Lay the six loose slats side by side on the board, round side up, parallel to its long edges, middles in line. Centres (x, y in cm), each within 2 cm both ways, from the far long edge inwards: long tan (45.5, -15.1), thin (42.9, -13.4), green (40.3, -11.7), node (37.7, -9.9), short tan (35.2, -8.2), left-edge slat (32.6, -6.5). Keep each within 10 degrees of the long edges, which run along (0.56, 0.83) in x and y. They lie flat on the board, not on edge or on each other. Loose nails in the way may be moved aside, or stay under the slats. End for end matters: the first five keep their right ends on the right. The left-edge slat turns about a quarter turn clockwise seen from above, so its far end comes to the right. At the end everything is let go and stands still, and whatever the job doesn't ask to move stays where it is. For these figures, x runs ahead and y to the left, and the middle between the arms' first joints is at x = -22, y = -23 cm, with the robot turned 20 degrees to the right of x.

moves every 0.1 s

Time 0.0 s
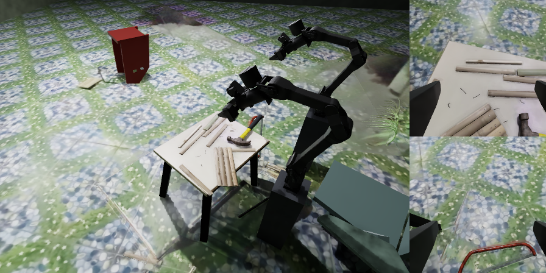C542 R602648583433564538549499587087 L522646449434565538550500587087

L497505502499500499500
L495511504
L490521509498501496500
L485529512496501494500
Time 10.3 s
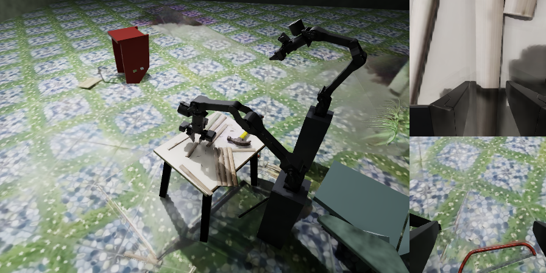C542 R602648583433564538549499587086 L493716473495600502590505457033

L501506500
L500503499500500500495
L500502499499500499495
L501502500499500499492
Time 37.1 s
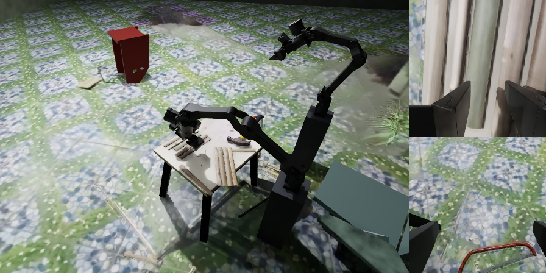C542 R602648583433564538549499587086 L480709466492594533579526445031

L510505453494465485500
L511505448494461485500
L512504443493456486500
L513505440491454487500
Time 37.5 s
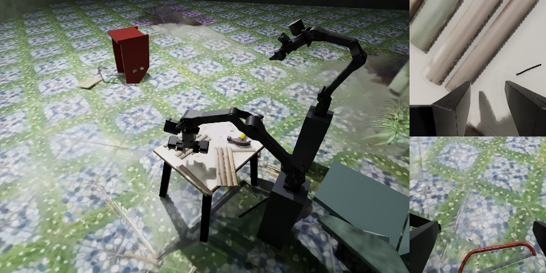C542 R602648583433564538549499587086 L484710444496598519600505495031

L513504442491455489500
L512502444491456491500
L511501451492461494500
L509501457492466496500
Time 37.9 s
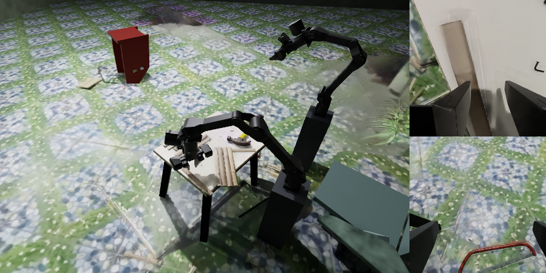C542 R602648583433564538549499587086 L489711423500600505586498551031

L506501470495476498500
L504500479496484499500
L502500491498493499500
L500500498
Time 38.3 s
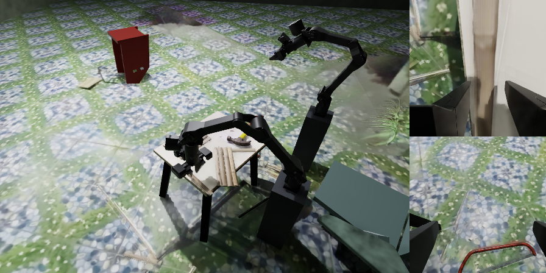C542 R602648583433564538549499587086 L490711415502600499575499566031

hold
hold
hold
L499507499501499501500
L499514499
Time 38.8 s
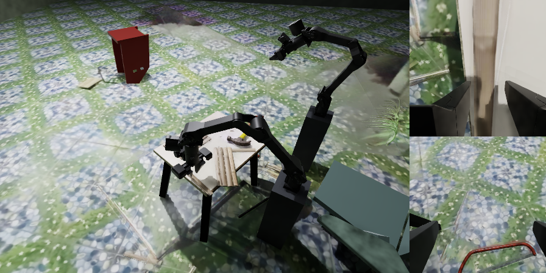C542 R602648583433564538549499587086 L490713415501600500575499567031

L500516500
L500512500
L500508500
L499505499
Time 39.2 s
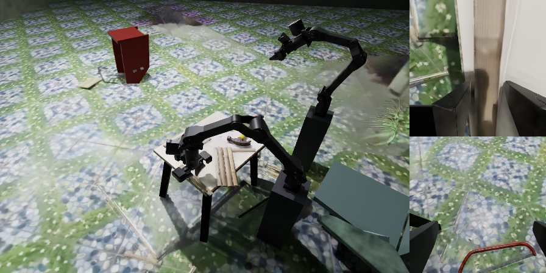C542 R602648583433564538549499587086 L490717415501600500574499567031

L500503500500499500495
L500501500500499500495
L500501500500500499492
L500501500500500500492
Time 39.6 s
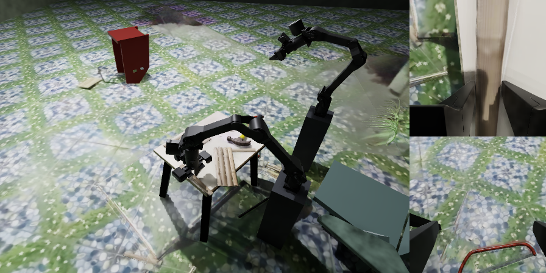C542 R602648583433564538549499587086 L490717415501600500574499567023

L500494500500500500495
L501488500500500500492
L501484500500500499495
L500481500500500500495
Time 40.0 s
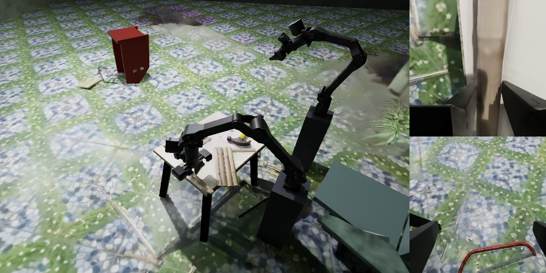C542 R602648583433564538549499587086 L490713415501600500574499567020

L500488500500500500506
L500495500
hold
hold
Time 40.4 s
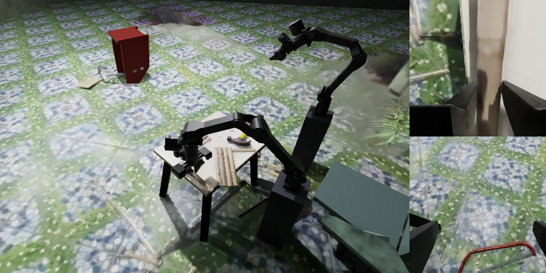C542 R602648583433564538549499587086 L490711415501600500574499567020

hold
hold
L501500505500505501500
L502500510500510501500
L504500520501520502500
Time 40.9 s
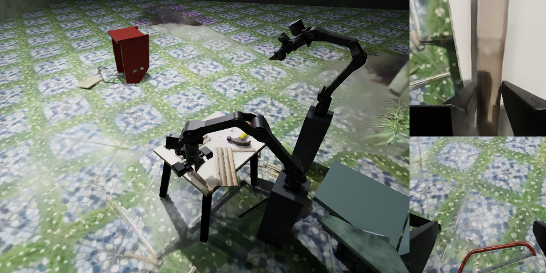C542 R602648583433564538549499587086 L490711418501600500580499560020

L506500529502528503500
L508499537502536504500
L510499542501541505500
L511499546500544506500
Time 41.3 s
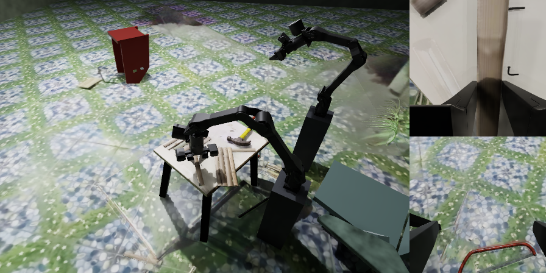C542 R602648583433564538549499587086 L494711434496600504599503513020

L511500548500546507500
L510500546500545507500
L510499544499543507500
L508498539499537507500
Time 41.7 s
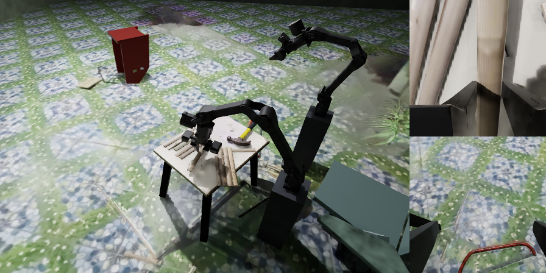C542 R602648583433564538549499587086 L498711452491599509588512454020

L507499535499533507500
L505503524499523505500
L504507515499515503500
L501510507500507501500
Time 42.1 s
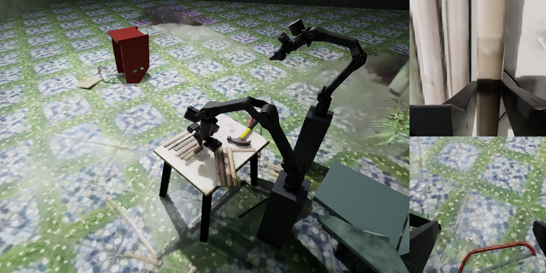C542 R602648583433564538549499587086 L500712461488599512570516430020

L500511502
L500509500
L501507500
L500503500500500500514
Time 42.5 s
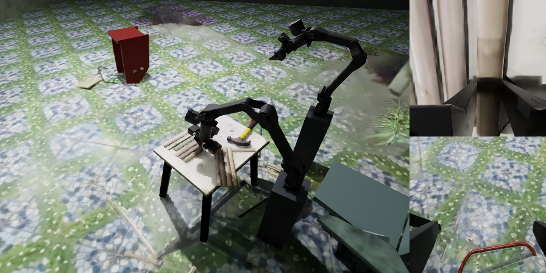C542 R602648583433564538549499587086 L500715461488599512569517429023

L500500500500500500508
hold
L500500500500500500495
hold
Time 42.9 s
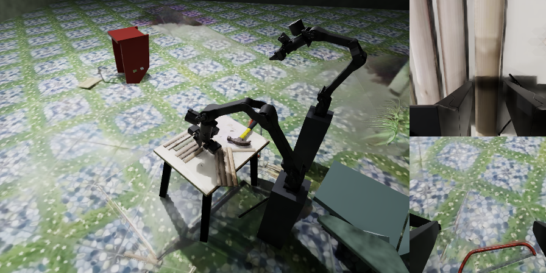C542 R602648583433564538549499587086 L500716461488599512569517429028

hold
hold
L500492500
L500484500
L502480495500498500540
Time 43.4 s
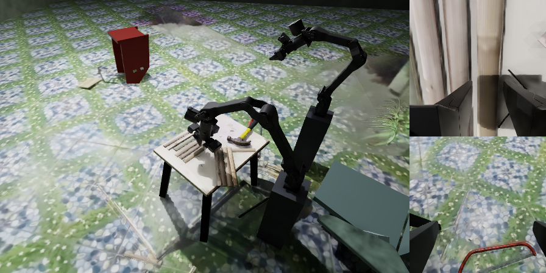C542 R602648583433564538549499587086 L500712461489599512569516430035

L504479491501496500540
L508471483503492499540
L510461476504489499522
L511456474505488499509
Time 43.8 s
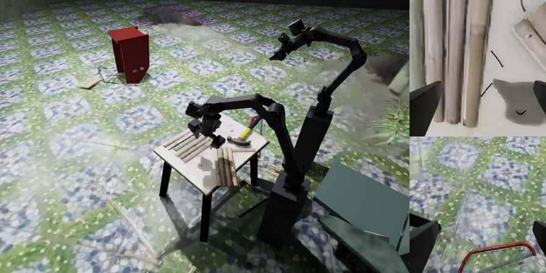C542 R602648583433564538549499587086 L503699454488598514577519439084

L512456475505488498500
L509466480504490498500
L506475485502493499500
L503489493
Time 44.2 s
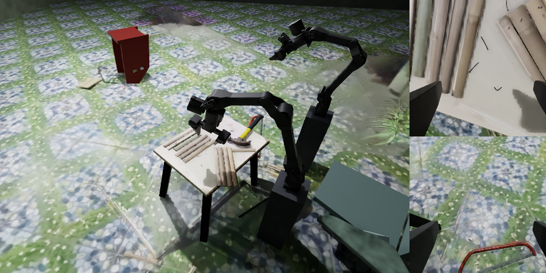C542 R602648583433564538549499587086 L506686447487598517584519450084

L501496498
hold
hold
hold
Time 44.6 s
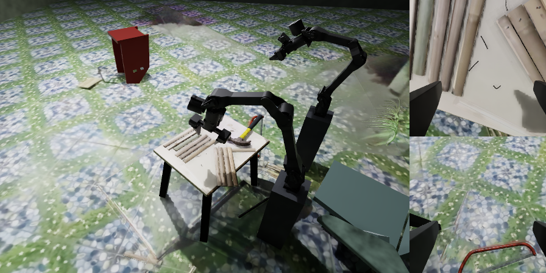C542 R602648583433564538549499587086 L506685447487598517584520450084

hold
hold
hold
hold
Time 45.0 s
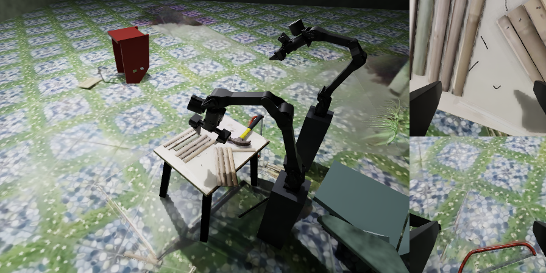C542 R602648583433564538549499587086 L506685447487598517584520450084

hold
hold
hold
hold
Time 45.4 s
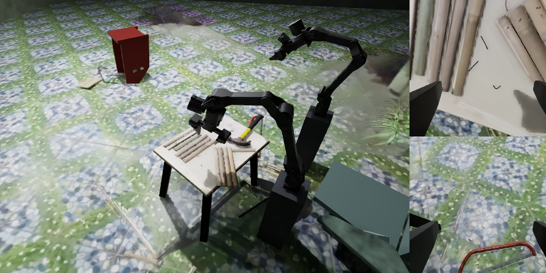C542 R602648583433564538549499587086 L506685447487598517584520450084

done
